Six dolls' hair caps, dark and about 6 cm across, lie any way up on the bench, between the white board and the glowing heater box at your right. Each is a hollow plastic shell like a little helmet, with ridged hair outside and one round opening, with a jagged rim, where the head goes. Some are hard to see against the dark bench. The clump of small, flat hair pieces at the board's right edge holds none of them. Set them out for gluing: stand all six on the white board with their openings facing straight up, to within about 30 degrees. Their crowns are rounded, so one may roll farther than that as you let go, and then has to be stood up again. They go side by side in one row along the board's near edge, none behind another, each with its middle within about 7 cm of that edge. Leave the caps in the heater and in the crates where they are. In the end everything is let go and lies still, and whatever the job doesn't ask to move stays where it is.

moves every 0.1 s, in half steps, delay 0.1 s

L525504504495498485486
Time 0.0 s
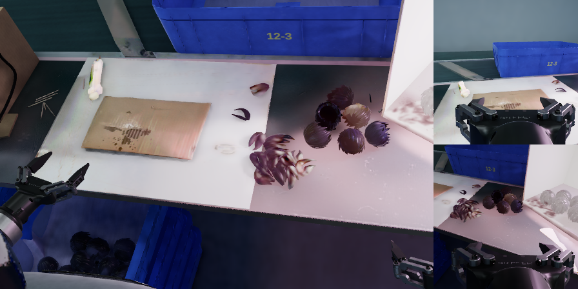C554 R549677324489560579599501514102e521637178 L386676377539527588592498460102e355647222

L550508508493496469486
L594514514484498454489
L621520520479502447500
L638516521478510453490
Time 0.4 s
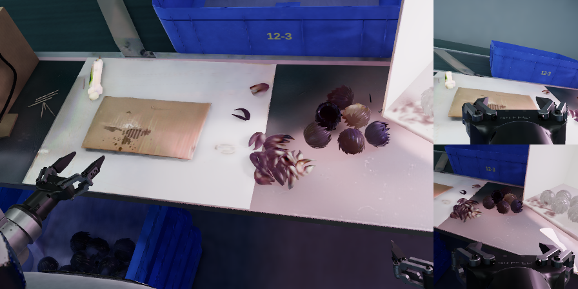C554 R549677324489560579599501514102e521637178 L399677379543524587589472463088e361653225

L635522519477514461490
L636518521479520471493e497534574
L638522521478524477500e483528588
L633524519480528487500
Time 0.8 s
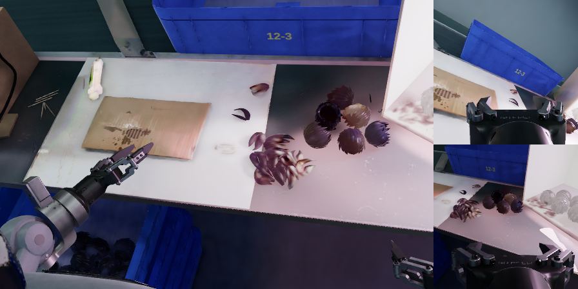C554 R549677324489560579599501514102e521637178 L427681383559524577574444461079e366662237

L635524519480530491500
L634524521484532501500e485516624
L634524521485534509500e482506639
L631528518489534518500
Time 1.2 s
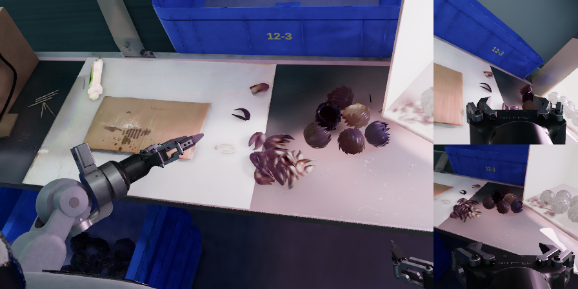C554 R549677324489560579599501514102e521637178 L454684387575531559562436454079e365667260

L633526519492532522500
L631526520497530527500e491464670
L623528521500528535500e489440685
L615532521505524542500
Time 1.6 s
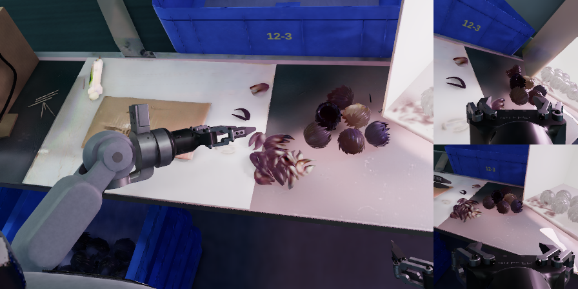C554 R549677324489560579599501514102e521637178 L481688392579546540561444444079e366663292

L615530519510522545500
L613530517514516548500
L609530522519512551500
L594530518521508551500e612406619
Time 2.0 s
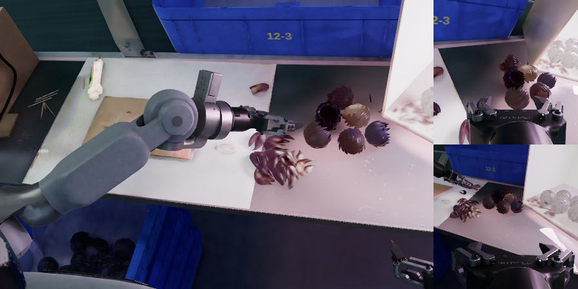C554 R549677324489560579599501514102e521637178 L505693396566567535567469433079e376648324

L575528522525504548500e619412591
L540524517518502533500
L518516511509500519500
L496514511504498510500e515480514
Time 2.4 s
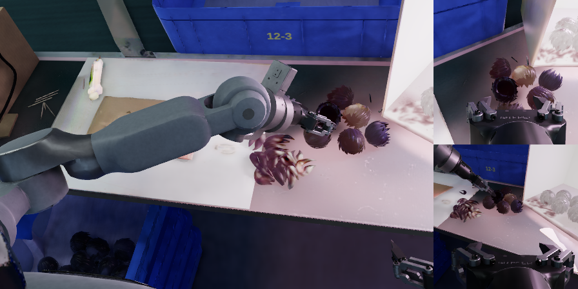C554 R549677324489560579599501514102e521637178 L519697399547577543570497428079e396634340

L500504502e504482511
L496502503
L496504503
L498502502
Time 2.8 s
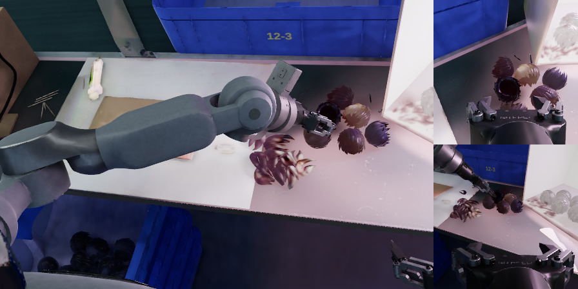C554 R549677324489560579599501514102e521637178 L519698399545578544570500428079e398632342

hold
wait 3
L507516515
L515530528
L518542533
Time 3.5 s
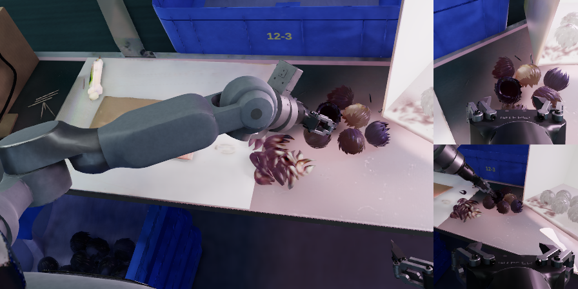C554 R549677324489560579599501514102e521637178 L520700401545578544569500428079e399631342

L520544533e541470515
L517538526e538464518
L508530525
L502518514500498502460
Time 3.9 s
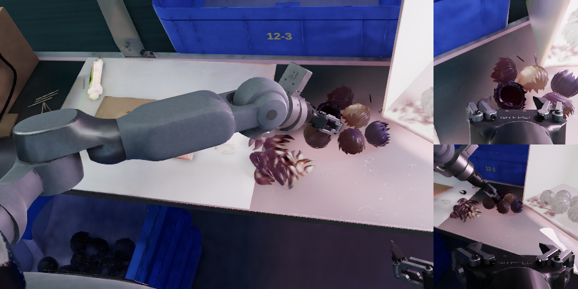C554 R549677324489560579599501514102e521637178 L525707406545578544570500428079e406628344

L501506504500498500460
L500500500500500500460
L500502500500500500460
L500502498500500500460
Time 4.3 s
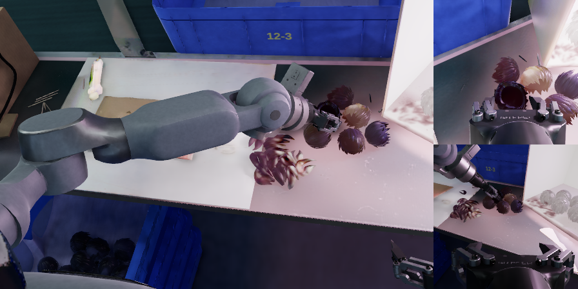C554 R549677324489560579599501514102e521637178 L525708407545578544570500429065e408627344

L500502498500500500460
L495468495
L490434492
L453414488505500493490e421456524
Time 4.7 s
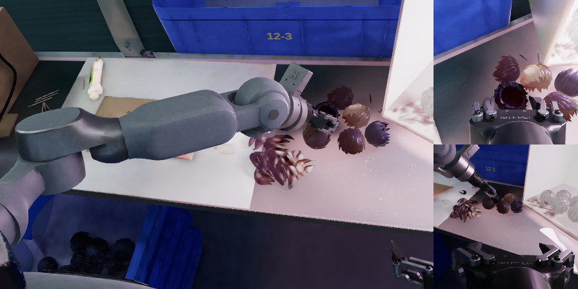C554 R549677324489560579599501514102e521637178 L523706407544578544570501429065e404626345

L417420480508500490490e377452517
L378454475509504494490
L386466461507508495490
L380478462506508497490
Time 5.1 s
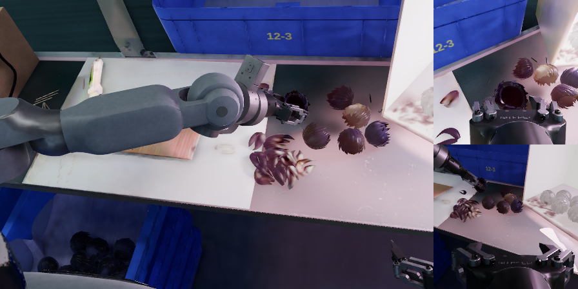C554 R549677324489560579599501514102e521637178 L503694405547574548571502429065e382619346

L380484464506510497490
L376490467506510497490
L373492469504510499490
L375494469504512499490e390452438
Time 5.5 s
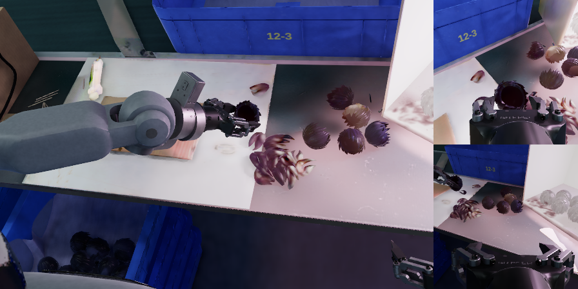C554 R549677324489560579599501514102e521637178 L477692400550571549567504426065e355613337

L374494473504512501490
L371500472503512504490
L372500474501514504490
L370504476501514504490
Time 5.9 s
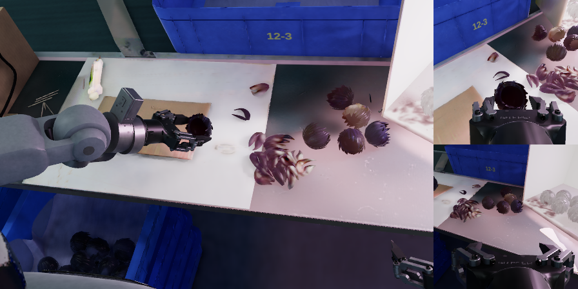C554 R549677324489560579599501514102e521637178 L450691395553571546560507420065e335604323

L369506480501514506490
L369512480497514507490
L365512485497514507490e459482426
L362516487496514511490e466488435
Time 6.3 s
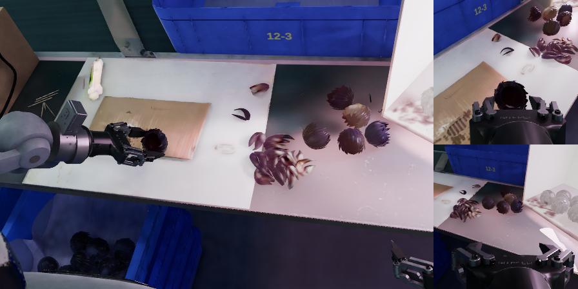C554 R549677324489560579599501514102e521637178 L423693390556574538549508413065e323596308

L364518489494514511490
L385520494493516509490
L396528496492514512490
L437536499493510509490
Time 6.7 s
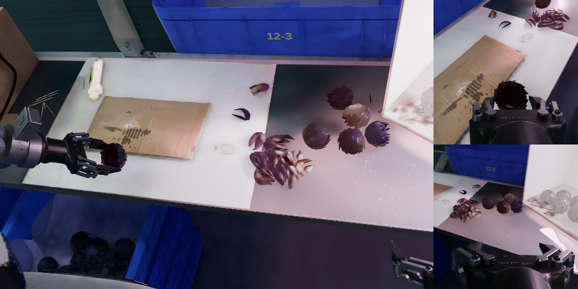C554 R549677324489560579599501514102e521637178 L399698386554580528537507407065e319594299

L466542504495506507490
L494528499496504503490
L496510501
hold
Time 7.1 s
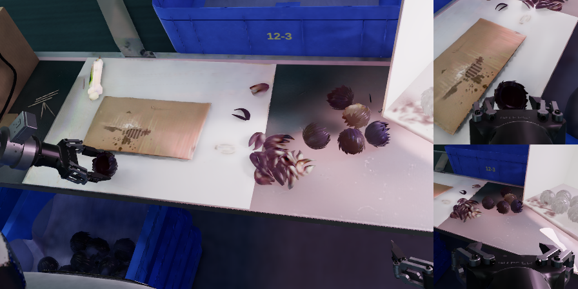C554 R549677324489560579599501514102e521637178 L392704386552583523533505406065e319595301

hold
hold
hold
L502510498495500493506
L503520493490500488500
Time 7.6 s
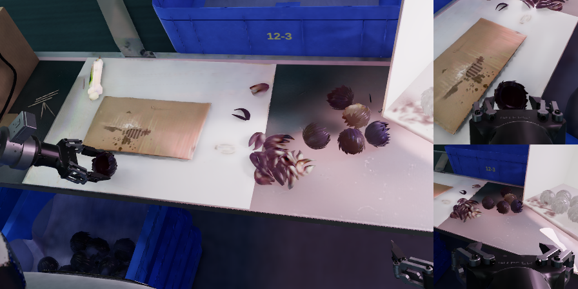C554 R549677324489560579599501514102e521637178 L393704386553582522533504406065e320595301

L495526497492500491500
L494524499
L496516499
L500512498
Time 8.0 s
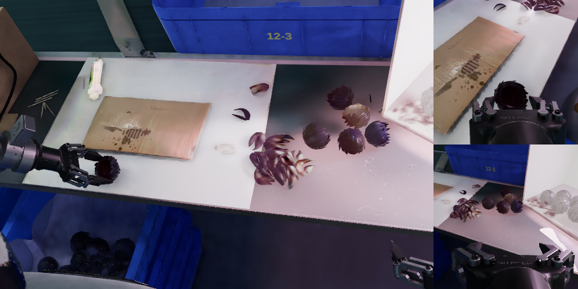C554 R549677324489560579599501514102e521637178 L392708385557580519533499406065e321597304

L500508500498500500523
L500508500498500500523
L498506498498500500517
L498502498500498500505
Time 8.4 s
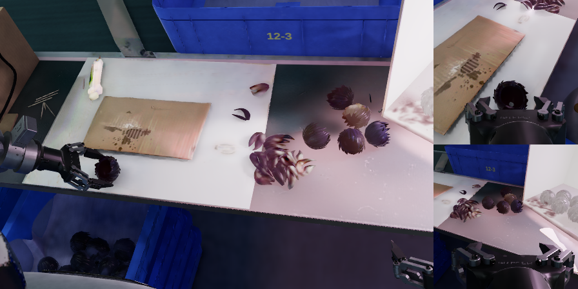C554 R549677324489560579599501514102e521637178 L392709386557580519533498406084e321598304

hold
hold
hold
hold
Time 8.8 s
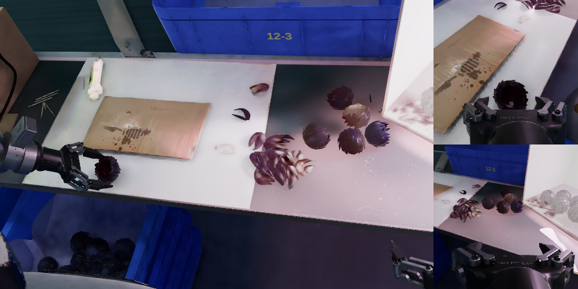C554 R549677324489560579599501514102e521637178 L392709385557580519534498406087e321597303

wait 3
L481472493
L461444486
L508434499498502500500
L572438506495506497500
L630454510497510494495
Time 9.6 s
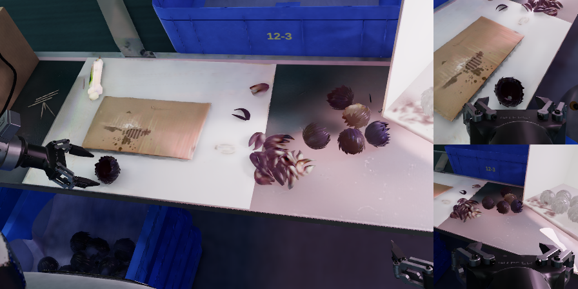C554 R549677324489560579599501514102e521637178 L391700384557581517534496406087e319595300

L639474515497508496495
L648486513495508497500
L643486518495506497500e546544567
L639490518498506498500e552550564
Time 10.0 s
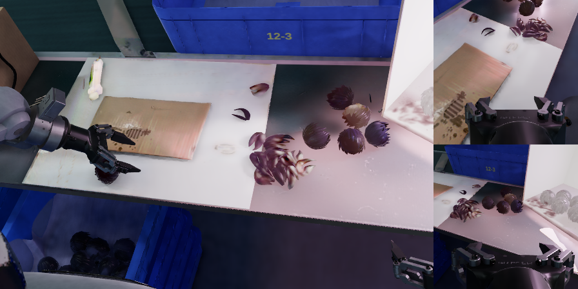C554 R549677324489560579599501514102e521637178 L418696386559580511529492405083e326599312

L639492518497504496500
L639494518495504497500
L636496521496504499500
L636496523498504498500
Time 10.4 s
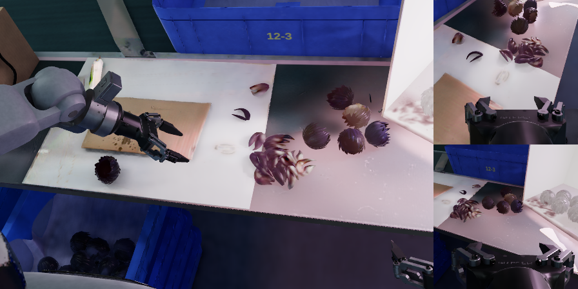C554 R549677324489560579599501514102e521637178 L446696388560580506526488404083e339607326

L636496523497504496500
L634498523495504497500
L635498527496502499500
L633500528496502499500
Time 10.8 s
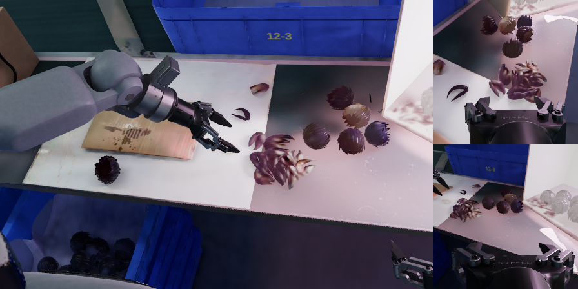C554 R549677324489560579599501514102e521637178 L474696391562579501522484404083e359613339

L632502526496504499500e624498549
L614506525494504499500e617490541
L596510524496502501500
L563514522496500501500
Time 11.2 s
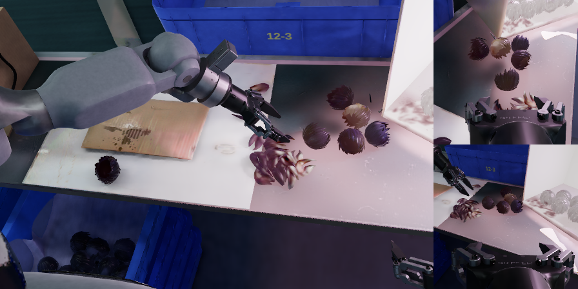C554 R549677324489560579599501514102e521637178 L501696393562578495518480404083e382614348

L545510513
L517506513
L505502507e511486506
L499500504e505486505
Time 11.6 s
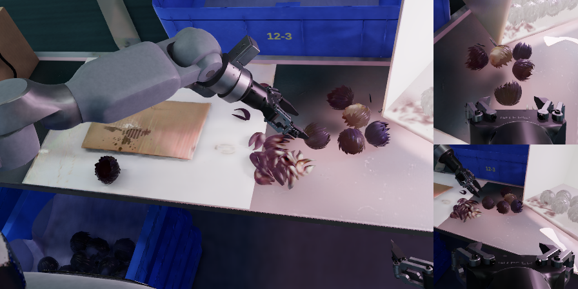C554 R549677324489560579599501514102e521637178 L508698395562578494518478404083e392615350

L499500506
L503498504
hold
L502496500
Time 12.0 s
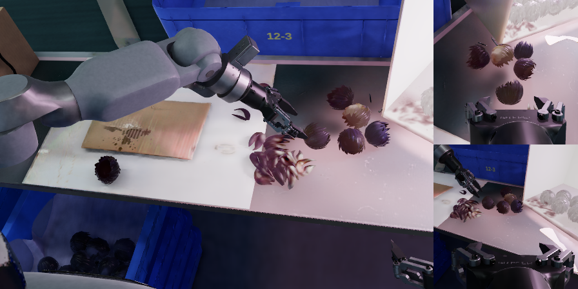C554 R549677324489560579599501514102e521637178 L508699396562578494518479404083e393613350

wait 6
L511520502
L521540502
L528554497
L526554498
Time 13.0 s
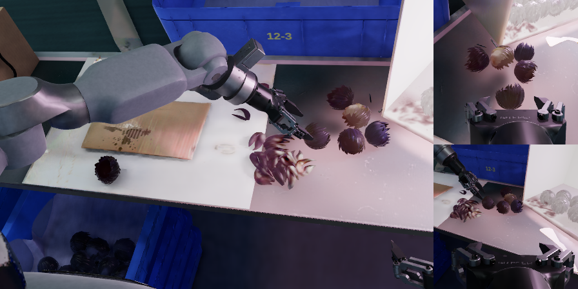C554 R549677324489560579599501514102e521637178 L512702396563578494518479404083e396615350

L522542500
L518536499e540504497
L506522501498500502460e524498500
L497512505500500502460
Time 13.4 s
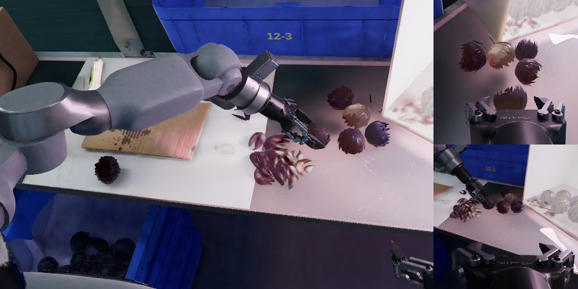C554 R549677324489560579599501514102e521637178 L517709395563577494518478404078e404618349

L495504505500500500460
L498502502500500500460
L498502500500500500460
L500502500500500500460
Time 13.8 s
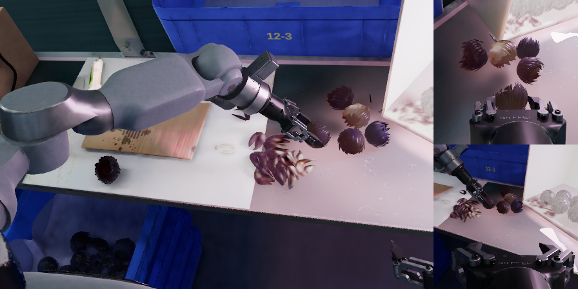C554 R549677324489560579599501514102e521637178 L517710395563578494518478404060e404617349

L494470503
L491436506499500496490
L458416528495496470490
L426422541491492447490
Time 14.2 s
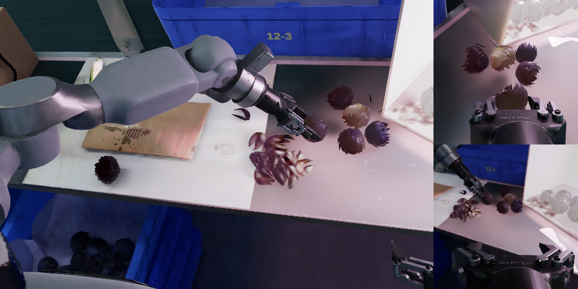C554 R549677324489560579599501514102e521637178 L515701397567574493516476404059e398616349

L375456542493484448490
L370466525496482452490
L377468503501482457490
L372476502502480463490
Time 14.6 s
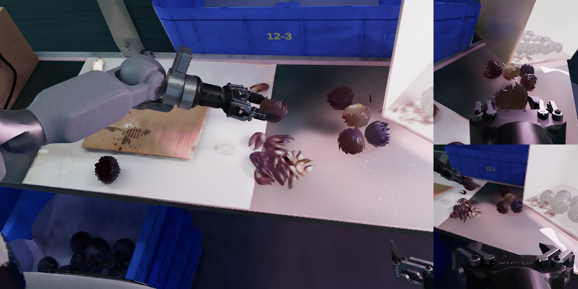C554 R549677324489560579599501514102e521637178 L491692404589546500517468407059e372622342

L372478498505478469490e391536420
L372482498507476472490e400532414
L369484496510474476490
L369486496513474480490
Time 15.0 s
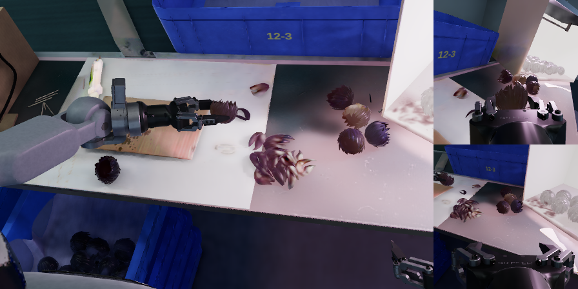C554 R549677324489560579599501514102e521637178 L464689405595525518526468409059e350627326

L369492492514474485490
L368494490514472489490
L368496490515472493490e440490421
L370498488518474497490e448490424
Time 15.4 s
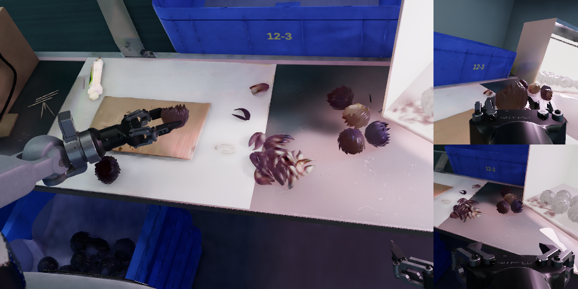C554 R549677324489560579599501514102e521637178 L436687405591513539541474413059e335625311

L368500488520472501490
L366504487519472505490
L369512480520474511490
L369512480521476515490e468476443
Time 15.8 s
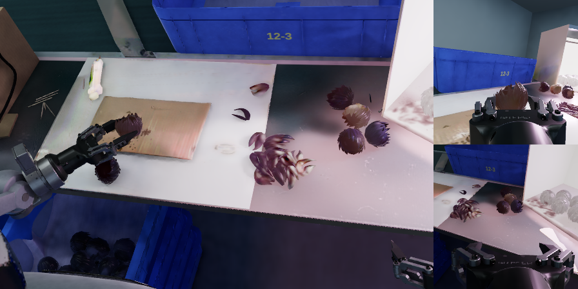C554 R549677324489560579599501514102e521637178 L408688402581508558558488420059e325621298

L382518476520478519490e474482446
L391518478520480519490
L417520476518486519490
L428522480515486518490
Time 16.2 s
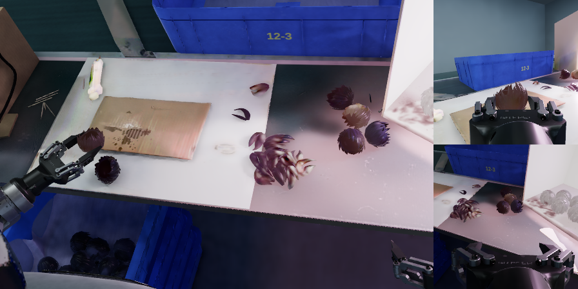C554 R549677324489560579599501514102e521637178 L386692397571509570569508428059e320618286

L443524477513488518490
L451530474511488518490
L473530482508492511490e517546446
L493530493e526554463
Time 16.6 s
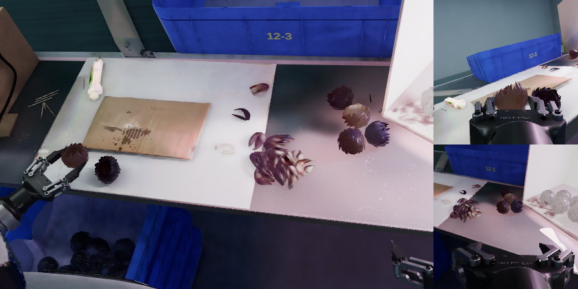C554 R549677324489560579599501514102e521637178 L375699392565512575572523435059e321625273

L494516501
L492504503
L496496503
hold
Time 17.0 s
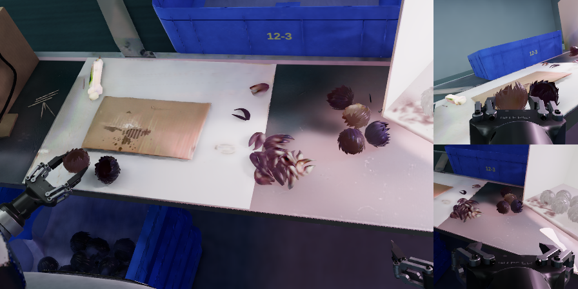C554 R549677324489560579599501514102e521637178 L375702392564511576573524436059e324631269

hold
L500510500503500506506
L501522496506500509500
L501524496505500505500e525540479
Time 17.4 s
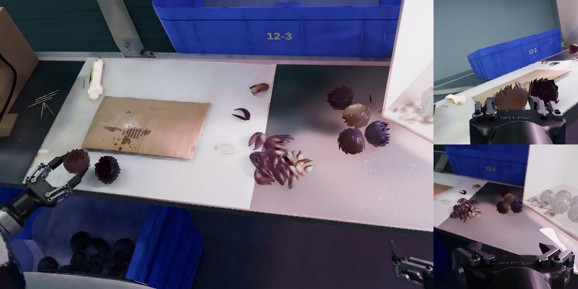C554 R549677324489560579599501514102e521637178 L375703391564512576572527436059e324632269

L499524496503500504500e530546474
L492516501
L494510503
L498506502500500500523
